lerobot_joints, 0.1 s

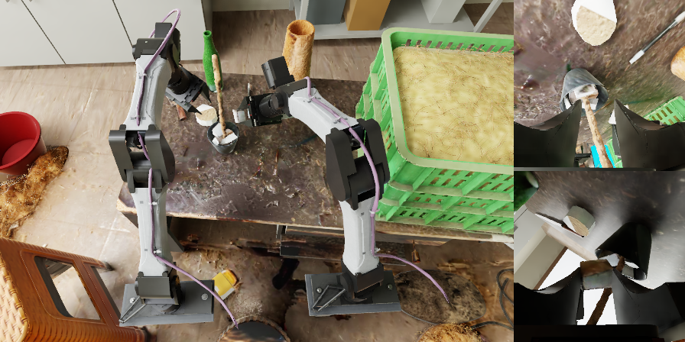R joints 20 122 98 -33 -16 99, 478 30 115, 41 44 -80, -85 -15 -51, 35. L joints -3 137 141 -76 10 -51, 502 146 142, 29 -20 -94, 68 -65 35, 39. Camera -106 19 850, 48 -2 -88, -5 -100 0
{"right_j1.pos": 20.2, "right_j2.pos": 121.7, "right_j3.pos": 98.4, "right_j4.pos": -33.1, "right_j5.pos": -16.3, "right_j6.pos": 99.2, "right_grip.pos": 41, "left_j1.pos": -2.8, "left_j2.pos": 137.5, "left_j3.pos": 141.1, "left_j4.pos": -76.0, "left_j5.pos": 10.4, "left_j6.pos": -51.4, "left_grip.pos": 45}

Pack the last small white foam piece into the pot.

{"right_j1.pos": 21.1, "right_j2.pos": 121.4, "right_j3.pos": 98.4, "right_j4.pos": -32.1, "right_j5.pos": -16.9, "right_j6.pos": 100.5, "right_grip.pos": 24, "left_j1.pos": -2.8, "left_j2.pos": 137.4, "left_j3.pos": 141.1, "left_j4.pos": -76.0, "left_j5.pos": 10.4, "left_j6.pos": -51.4, "left_grip.pos": 44}
